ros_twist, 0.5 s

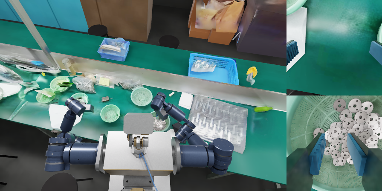R 379 -143 72, -4 -3 -100, -83 -55 5, 28. L 390 429 126, 27 -1 -96, 0 -100 1, 92. Camera -175 -12 1285, 53 0 -85, 2 -100 1

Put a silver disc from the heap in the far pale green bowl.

right_twist: {linear: {x: -0.002, y: 0.004, z: -0.062}, angular: {x: 0.00, y: 0.00, z: -0.03}}
right_gripper: {position: 0.027}
left_twist: {linear: {x: 0.000, y: 0.000, z: 0.000}, angular: {x: 0.00, y: 0.00, z: 0.00}}
left_gripper: {position: 0.092}
